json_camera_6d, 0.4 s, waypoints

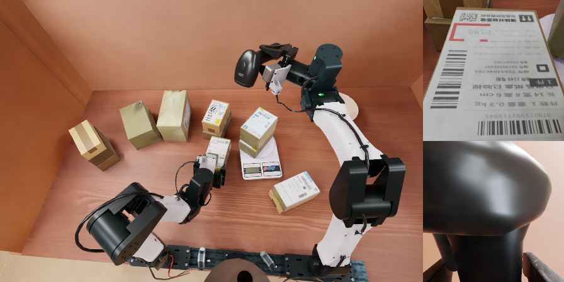R 145 -248 634, -80 -51 31, 12 -66 -75, 55. L 12 89 828, 32 -52 79, 95 20 -25, 72. Camera 822, -9 -49 -86
{"right": {"position": [0.145, -0.248, 0.634], "rotation": [-0.581, 0.561, -0.590, 0.124, -0.655, -0.745], "gripper": 0.055}, "left": {"position": [0.012, 0.089, 0.828], "rotation": [0.033, -0.831, -0.556, 0.947, 0.204, -0.248], "gripper": 0.072}}

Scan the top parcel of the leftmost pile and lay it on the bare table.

{"right": {"position": [0.148, -0.251, 0.627], "rotation": [-0.581, 0.567, -0.584, 0.129, -0.644, -0.754], "gripper": 0.015}, "left": {"position": [0.005, 0.110, 0.846], "rotation": [0.047, -0.842, -0.537, 0.958, 0.190, -0.214], "gripper": 0.061}}
